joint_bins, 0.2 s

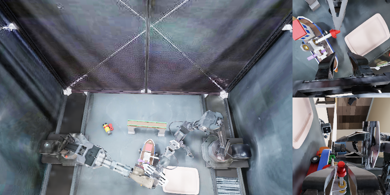R joints -29 26 51 97 89 104, -55 -114 99, -82 57 1, 1 1 100, 14. L joints -21 39 -31 21 76 -80, -130 -69 96, 30 -22 -93, -58 -81 1, 43. Camera -222 6 1251, 44 0 -90, 2 -100 1

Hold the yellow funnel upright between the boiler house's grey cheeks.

128 128 128 128 128 128 0 128 128 128 128 128 128 169
